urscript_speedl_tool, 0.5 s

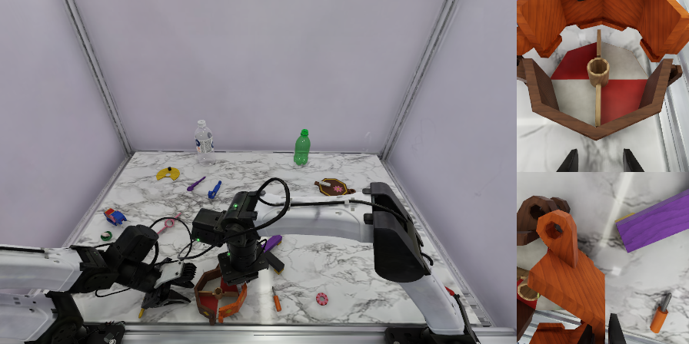R -30 590 296, -2 100 0, 94 2 34, 7. L -171 631 281, 74 67 -1, -1 0 -100, 37. Camera 659, 1 64 77, 100 -1 0

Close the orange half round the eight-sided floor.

speedl(in_tool([0.005, 0.006, 0.017, 0.00, -0.06, -0.06]), a=5) # right
rq_move(255) # right
speedl(in_tool([0.008, -0.002, 0.013, 0.00, 0.00, 0.00]), a=5) # left
rq_move(159) # left
